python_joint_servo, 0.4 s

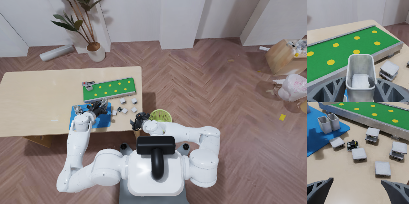R joints -49 -64 7 -114 70 31 -47, 363 137 114, 56 57 -60, 71 -70 0, 64. L joints 110 -40 -103 -100 -40 24 -23, 468 366 132, 82 -30 -50, -34 -94 0, 30. Camera -83 3 1227, 46 1 -89, 0 -100 -1
right.servo_j([-0.848, -1.111, 0.120, -1.997, 1.227, 0.537, -0.820])
right.gripper.move(0.064)
left.servo_j([1.916, -0.706, -1.806, -1.746, -0.694, 0.425, -0.403])
left.gripper.move(0.030)

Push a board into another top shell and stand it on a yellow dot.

right.servo_j([-0.639, -1.371, 0.123, -1.533, 1.314, 0.732, -0.504])
right.gripper.move(0.059)
left.gripper.move(0.023)
